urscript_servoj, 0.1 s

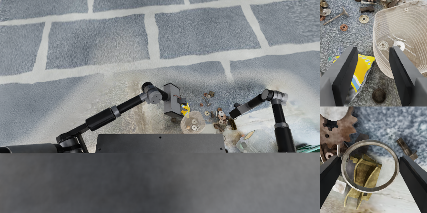R joints 103 -72 -86 -65 20 82 -38, 447 -470 58, -1 7 -100, 44 -89 -7, 48. L joints -101 -102 149 -75 -27 57 37, 448 -138 202, 0 -65 -76, -100 0 0, 26. Torso joints 73. Base. Camera 146 0 984, 36 0 -93, 0 -100 0
servoj([1.8032, -1.2594, -1.4950, -1.1347, 0.3541, 1.4329, -0.6659]) # right
rq_move(105) # right
servoj([-1.7705, -1.7726, 2.6042, -1.3113, -0.4708, 0.9896, 0.6386]) # left
rq_move(175) # left
set_torso([0.073])
set_base([0.000, 0.000, 0.0000])

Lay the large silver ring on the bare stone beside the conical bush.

servoj([1.9405, -1.2906, -1.5202, -0.9483, 0.3008, 1.3686, -0.6668]) # right
rq_move(118) # right
set_base([0.000, 0.000, -0.0001])
